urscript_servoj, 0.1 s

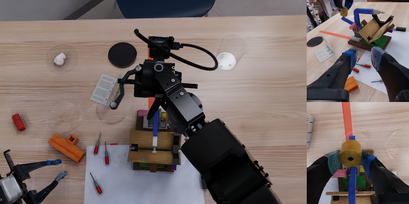R joints 50 -8 -42 42 28 -38 -66, 408 -16 126, 32 -2 -95, -10 -100 -1, 29. L joints -6 -59 58 57 -12 -22 -73, 221 190 152, 48 -87 -11, -88 -46 -14, 19. Camera 125 2 814, 33 -1 -94, -3 -100 0
servoj([0.8663, -0.1330, -0.7361, 0.7343, 0.4934, -0.6569, -1.1553]) # right
rq_move(177) # right
servoj([-0.1078, -1.0373, 1.0118, 1.0002, -0.2180, -0.3921, -1.2734]) # left
rq_move(203) # left

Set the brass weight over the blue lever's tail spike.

servoj([0.8628, -0.1466, -0.7360, 0.6931, 0.4990, -0.6426, -1.1120]) # right
rq_move(208) # right
